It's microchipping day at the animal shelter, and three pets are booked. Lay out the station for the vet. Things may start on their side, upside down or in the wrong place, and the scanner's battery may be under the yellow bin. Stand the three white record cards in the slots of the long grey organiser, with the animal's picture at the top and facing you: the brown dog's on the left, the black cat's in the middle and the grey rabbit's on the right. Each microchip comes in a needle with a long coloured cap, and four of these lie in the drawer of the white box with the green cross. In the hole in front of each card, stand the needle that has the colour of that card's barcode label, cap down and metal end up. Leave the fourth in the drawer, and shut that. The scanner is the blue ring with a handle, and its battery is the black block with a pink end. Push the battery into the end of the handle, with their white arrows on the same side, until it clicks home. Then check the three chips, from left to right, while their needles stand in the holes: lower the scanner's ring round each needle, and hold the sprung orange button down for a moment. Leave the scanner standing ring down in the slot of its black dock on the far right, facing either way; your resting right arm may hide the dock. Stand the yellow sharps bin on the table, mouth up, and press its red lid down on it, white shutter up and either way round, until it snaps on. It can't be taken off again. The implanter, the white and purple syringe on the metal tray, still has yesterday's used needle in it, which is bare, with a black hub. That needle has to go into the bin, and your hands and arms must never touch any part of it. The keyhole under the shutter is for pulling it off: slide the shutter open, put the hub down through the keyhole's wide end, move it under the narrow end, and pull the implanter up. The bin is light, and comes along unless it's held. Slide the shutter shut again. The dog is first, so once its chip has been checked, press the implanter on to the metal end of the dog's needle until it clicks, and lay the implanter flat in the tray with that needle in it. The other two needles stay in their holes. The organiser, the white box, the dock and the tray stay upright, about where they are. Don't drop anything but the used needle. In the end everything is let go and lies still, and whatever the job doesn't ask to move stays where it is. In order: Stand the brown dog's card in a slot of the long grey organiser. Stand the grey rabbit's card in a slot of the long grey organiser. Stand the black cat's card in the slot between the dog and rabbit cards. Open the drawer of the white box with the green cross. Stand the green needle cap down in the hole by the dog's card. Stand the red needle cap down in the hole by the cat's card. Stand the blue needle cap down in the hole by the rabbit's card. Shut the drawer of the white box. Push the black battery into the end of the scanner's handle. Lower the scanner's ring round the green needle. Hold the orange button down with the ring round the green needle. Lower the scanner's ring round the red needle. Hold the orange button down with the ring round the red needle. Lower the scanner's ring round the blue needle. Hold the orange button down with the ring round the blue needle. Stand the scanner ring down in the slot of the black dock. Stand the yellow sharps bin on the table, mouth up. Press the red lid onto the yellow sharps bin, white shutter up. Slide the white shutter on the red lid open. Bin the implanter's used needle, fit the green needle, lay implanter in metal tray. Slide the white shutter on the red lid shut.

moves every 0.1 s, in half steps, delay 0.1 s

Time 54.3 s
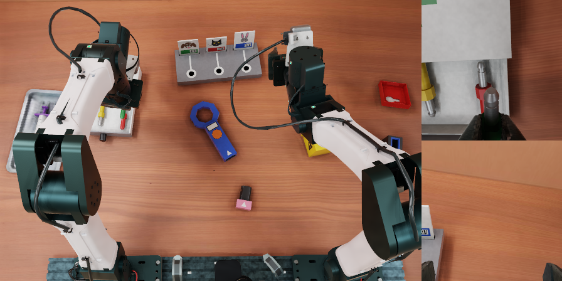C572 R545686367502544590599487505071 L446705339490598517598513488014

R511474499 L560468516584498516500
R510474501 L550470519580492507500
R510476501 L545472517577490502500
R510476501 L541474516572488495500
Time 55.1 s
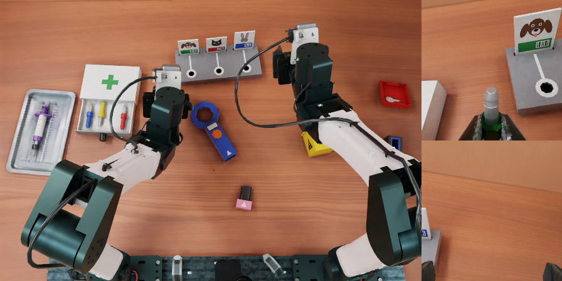C572 R547683367501543590599487506071 L472699352491537593599511505014

L521526510534490484500
R500504500 L511508509527490486500
L503498505522492490500
L497492503514494493500
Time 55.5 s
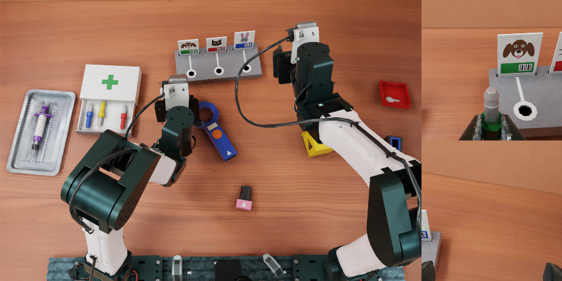C572 R546683367500544590599487506071 L476702354490519598600501510014

L496494502507496498500
L496496502
L497494500
L497492500
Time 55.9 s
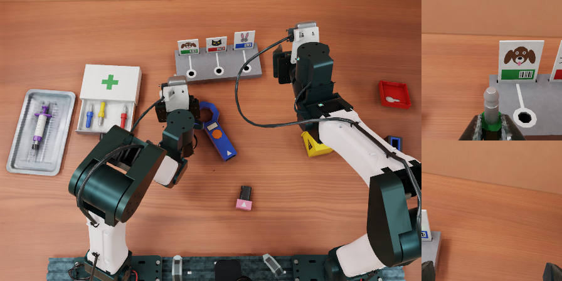C572 R546683367500544590599487506071 L476702354489517598599500511014

L499492502
L499494502
L499494502
L500494500
L500494500
L500494500
L500494500
L500496500
L500496500
L500496500
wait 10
L512494520503500497500
L523492541505500497500
L538490564507500495500
L546504578505500497500
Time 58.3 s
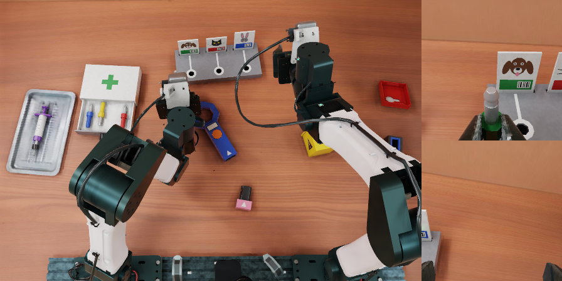C572 R546683367500544590599487506071 L478698358489512599599497512014

L539526565
L531536550
L520544530492500504500
L513550519489500504500
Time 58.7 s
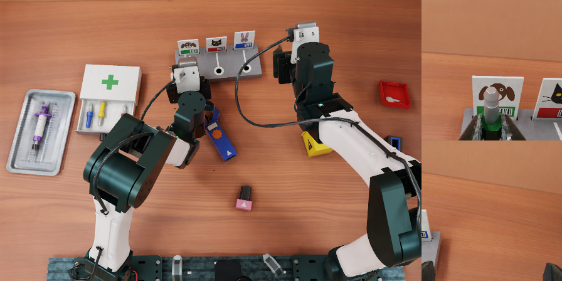C572 R546683367500544590599487506071 L482699366489511599599496512014

L508550512489500504500
L507546511490500502500
L508536509493500502500
L508528509
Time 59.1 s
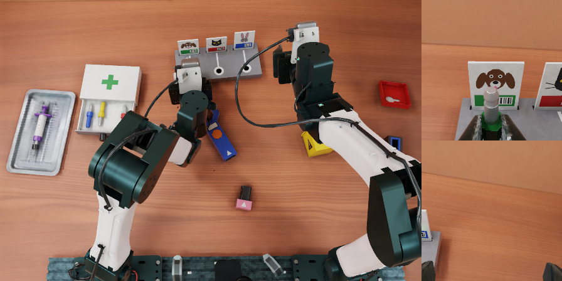C572 R546683367500544590599487506071 L483703366489514598599498512014

L507524511
L507522511
L508522509
L505520507
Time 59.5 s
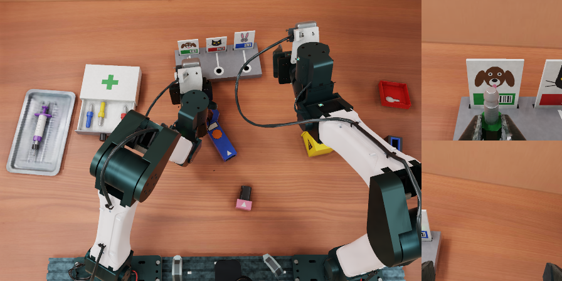C572 R546683367500544590599487506071 L483705367489515598599499512014

L505512504
L503504503
hold
hold
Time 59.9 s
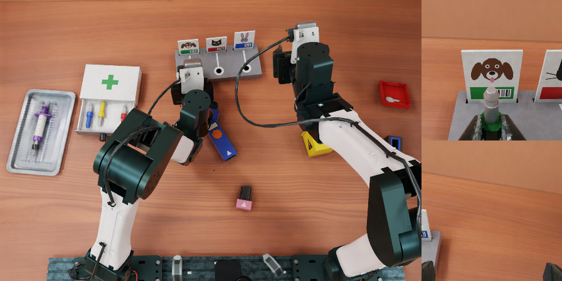C572 R546683367500544590599487506071 L484706368489516598599499512014

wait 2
L498508499
L498516499497500500500
L498522499496500502500
L500522497
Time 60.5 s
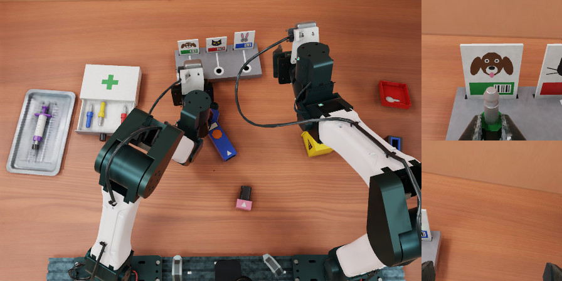C572 R546683367500544590599487506071 L484709367489518598599500512014

L500522500496500502500
L502524501
L500524503
L500524503
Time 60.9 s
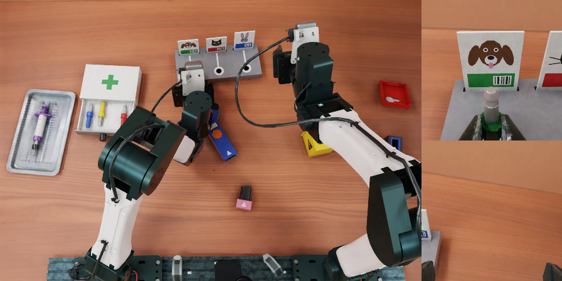C572 R546683367500544590599487506071 L484711368488519597599500512014

L502514501
hold
hold
hold
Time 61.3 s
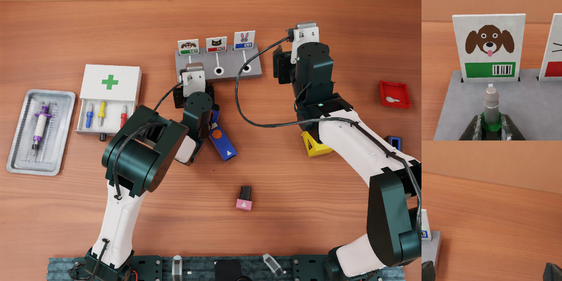C572 R546683367500544590599487506071 L484714368488520597599501512014

L500500500503500500514
L500500500503500500509
hold
hold
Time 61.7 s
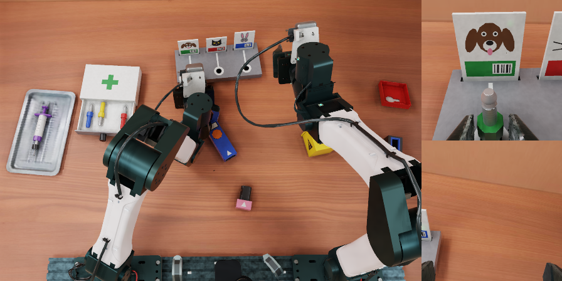C572 R546683367500544590599487506071 L484714368488520597599501512024

L500496500
hold
hold
L504490474
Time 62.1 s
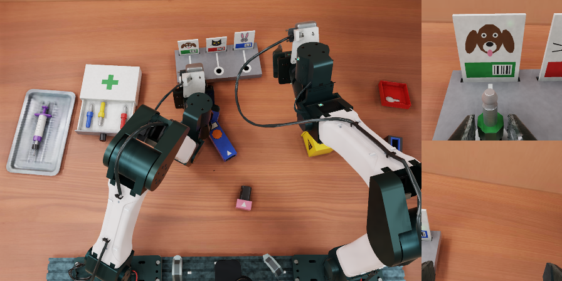C572 R546683367500544590599487506071 L484714368488519597599501512024

L509484450500502500500
L503468434
L495438438503498497500
L471420463497496500500
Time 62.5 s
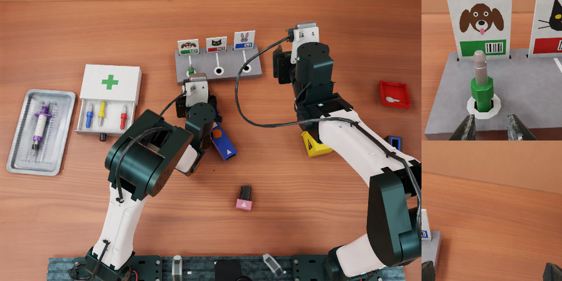C572 R546683367500544590599487506071 L486713360490520597600502510024

L453430476484494507500
L436450483466496516500
L431458486457498516500
L430460490453500512500
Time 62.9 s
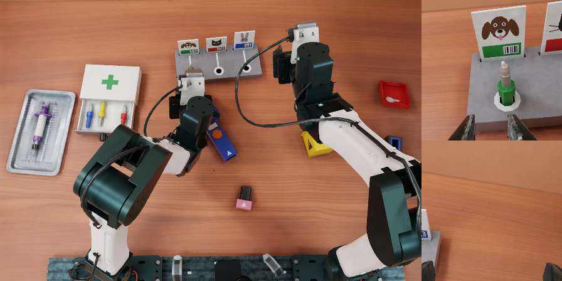C572 R546683367500544590599487506071 L478709355484541590598517510024

L442452498452504507500
L446444504452504501500
L446444504450504497500
L442450503447504492500
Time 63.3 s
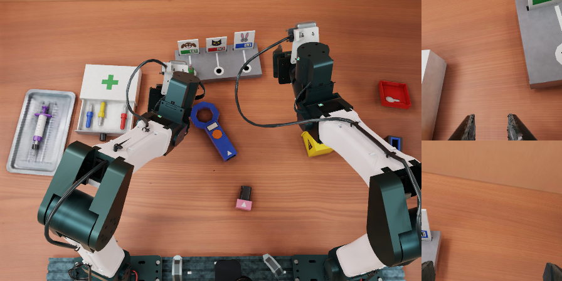C572 R546683367500544590599487506071 L466707352477570568596529503024

L439456498442502488500
L437464497436500483500
L437480494432498479500
L433514483424494472500
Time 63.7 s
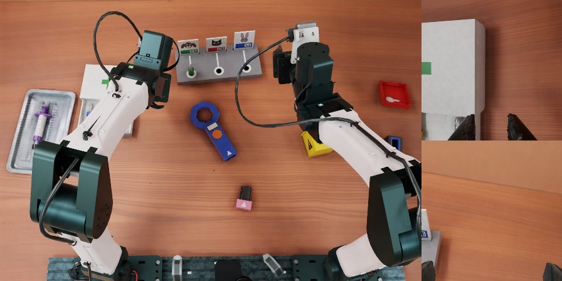C572 R546683367500544590599487506071 L453701349477592533596526496024

L433530474420490464500
L445540466427488462500
L460542461436488461500
L485544461456494468500
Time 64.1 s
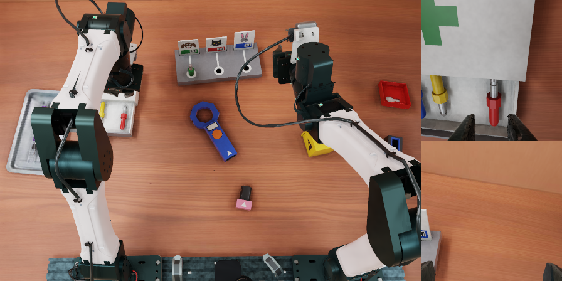C572 R546683367500544590599487506071 L440707342489598485599511496024

L502546467475496477500
L509538474487500484500
L509536474492500488500
L507536477495498490500
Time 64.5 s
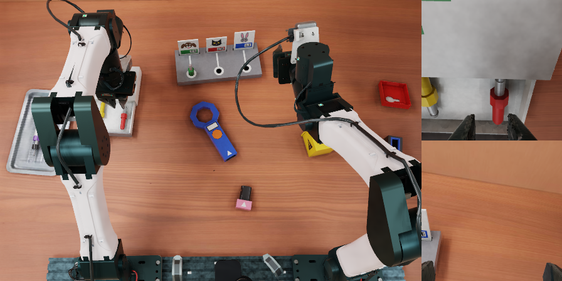C572 R546683367500544590599487506071 L439712340496597477600504497024

L504534477494498492500
L502526479495498493500
L501522483498498493500
L501514483495498493500
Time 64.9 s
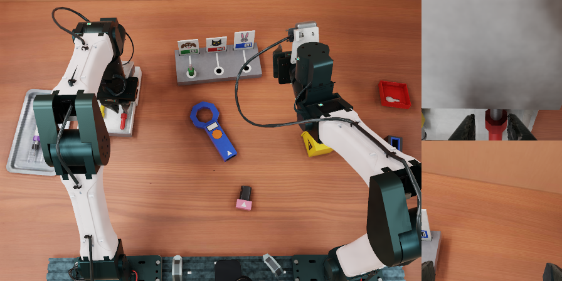C572 R546683367500544590599487506071 L440718339497597477600503496024

L501504483495498493500
L500500484497498495500
L500500484497498495500
L500500484497498495500
L500500484497498495500
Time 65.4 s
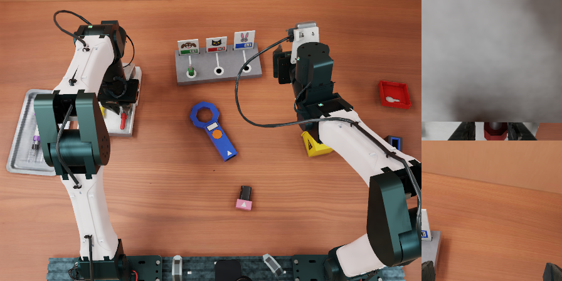C572 R546683367500544590599487506071 L440719338497597476600502496024

L502496488498498496500
L502494494
L500492500
L499490502
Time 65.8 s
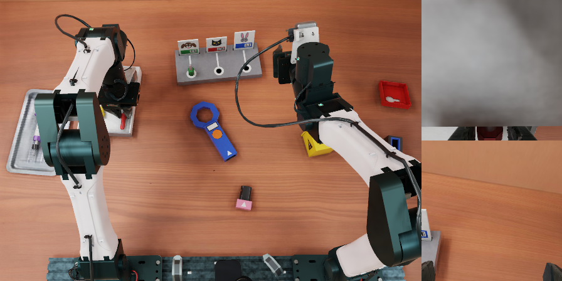C572 R546683367500544590599487506071 L441720336499597474600500496024

L499490502
L497490503
L499492502
L499496502
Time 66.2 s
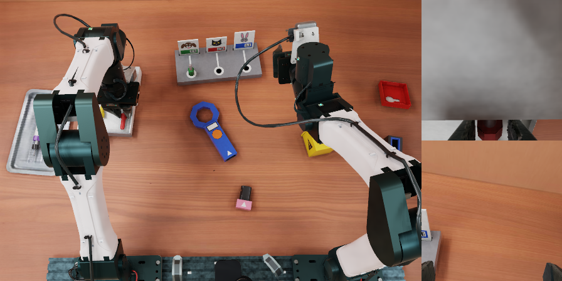C572 R546683367500544590599487506071 L441720337499597475600500497024

hold
hold
hold
L500500500500500500486
L498500499500500500486
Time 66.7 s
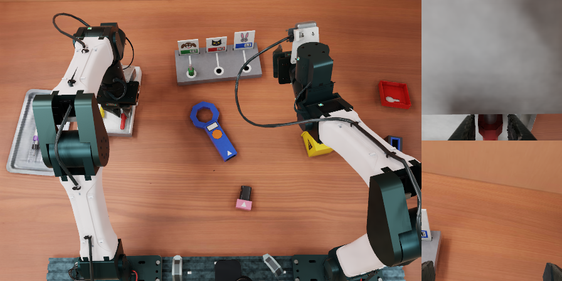C572 R547683367500544590599487506071 L441719337499597475600500497016

L500500500500500500493
L498500499500500500495
L500500500500500500495
L500500500500500500495
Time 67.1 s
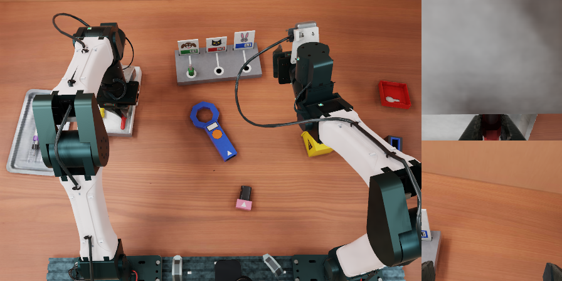C572 R547683367500544590599487506071 L441719337499597475600500497014

L500484503501500498504
L501466508503500500500
L502442507
L505420507506502500500
L512418492509504502500
L519426477513504503500
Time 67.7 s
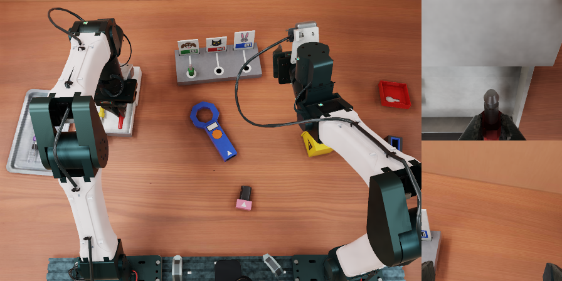C572 R547683367500544590599486506071 L440710335499597475600500497014

L528440458518506507500
L541456445519510511500
L556474461525514516500
L561484478532514521500
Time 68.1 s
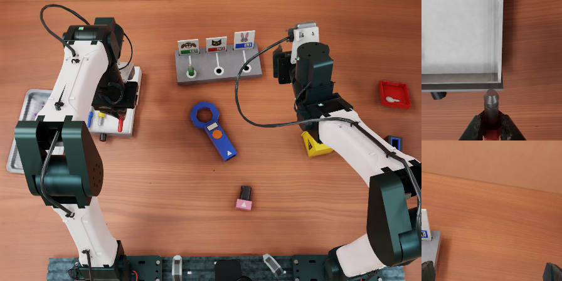C572 R547683367500544590599486506071 L447701328496599488600503492014

L573496509552514525500
L584502531566512530500
L591500548579506527500
L588500556586500523500
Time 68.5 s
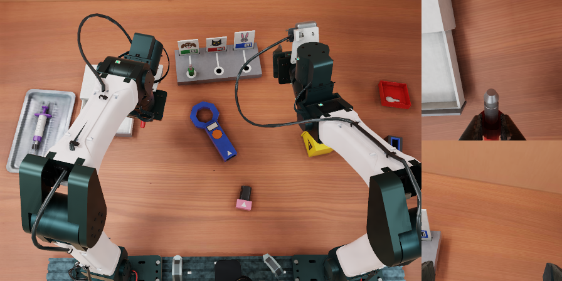C572 R547683367500544590599486506071 L461700333489597523598514484014

L577502557584490516500
L567502551579484509500
L561502549572480501500
L559502548569480496500
